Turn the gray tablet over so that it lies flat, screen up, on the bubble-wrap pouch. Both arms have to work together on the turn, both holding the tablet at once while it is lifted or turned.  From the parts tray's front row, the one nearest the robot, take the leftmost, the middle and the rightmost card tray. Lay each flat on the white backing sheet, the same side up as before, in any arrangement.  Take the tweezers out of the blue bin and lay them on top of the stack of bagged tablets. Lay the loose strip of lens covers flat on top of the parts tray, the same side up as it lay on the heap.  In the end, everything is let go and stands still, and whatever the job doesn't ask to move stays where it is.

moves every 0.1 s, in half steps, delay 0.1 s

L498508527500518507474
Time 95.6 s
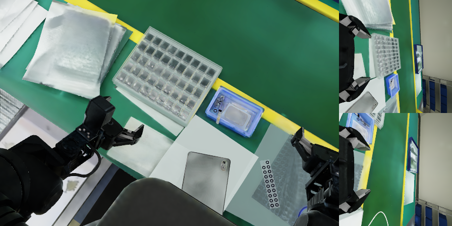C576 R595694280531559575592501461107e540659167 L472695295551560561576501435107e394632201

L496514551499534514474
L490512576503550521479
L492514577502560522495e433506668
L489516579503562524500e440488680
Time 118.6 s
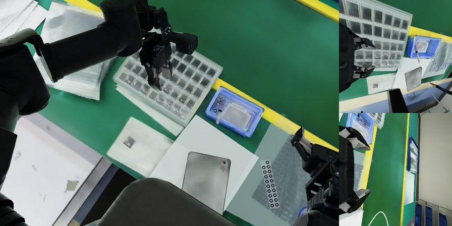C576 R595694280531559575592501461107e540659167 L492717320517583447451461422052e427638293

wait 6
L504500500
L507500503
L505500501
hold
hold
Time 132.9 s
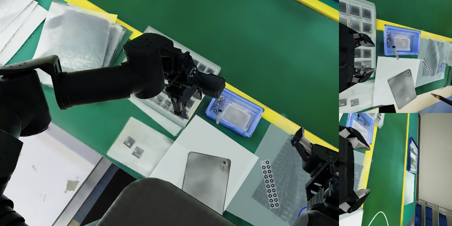C576 R595694280531559575592501461107e540659167 L513719302528589464447483417067e427645285

L510492513486500508504
L511492514488500507500
L510492513490498506504
L509494511490498506500
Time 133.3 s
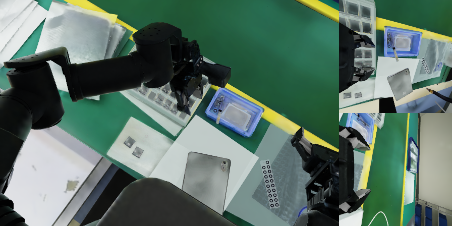C576 R595694280531559575592501461107e540659167 L514718304522587455449471419063e433644288

L508494509488500507504
L507496508490500506500
L506496506491500505504
L507496503497500502504
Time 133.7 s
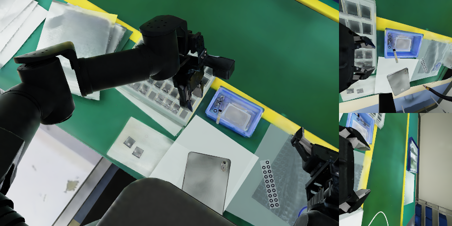C576 R595694280531559575592501461107e540659167 L515717305518583448451461422056e439642290

L505498501
L504498500500500500504
L504498500
L504500500
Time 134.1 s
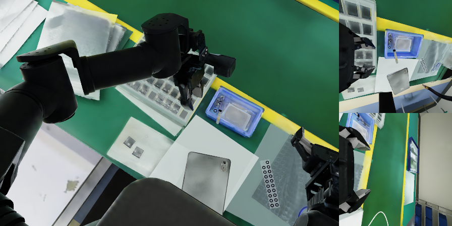C576 R595694280531559575592501461107e540659167 L515717305517583447451461422053e440642290

L503500498
L503500498
L503500498
L503500498
L503500498
L503500498
L503500498
L502502496
L506500499
L507500500
L505500501
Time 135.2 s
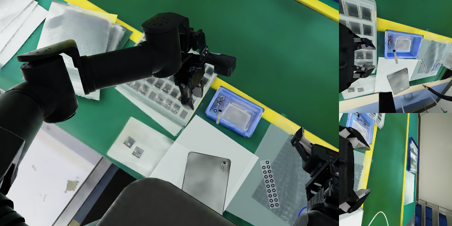C576 R595694280531559575592501461107e540659167 L515717306517583447452461422051e440642291

L504500500
L503500498
L503500498
L503500498
L503500498
L503500498
L503500498
L503500498
L503500498
L503500498
L503500498
L503500498
L503492498
L503484498
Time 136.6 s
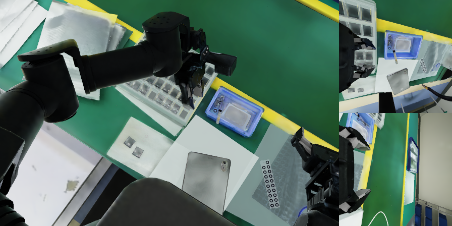C576 R595694280531559575592501461107e540659167 L515717306517583447451461422050e440642291

L500482493512502493500
L500482488523502484500
L491486477531504486500
L485490472535504493500
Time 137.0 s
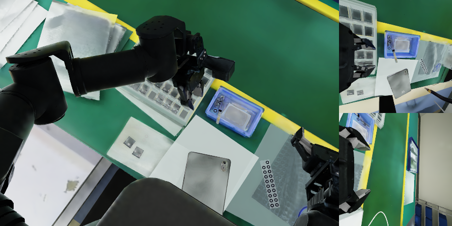C576 R595694280531559575592501461107e540659167 L514715305522589461449476417049e432643289

L488498468536506497500
L489510469537506499500
L490514480531504509490
L492514484526504520490
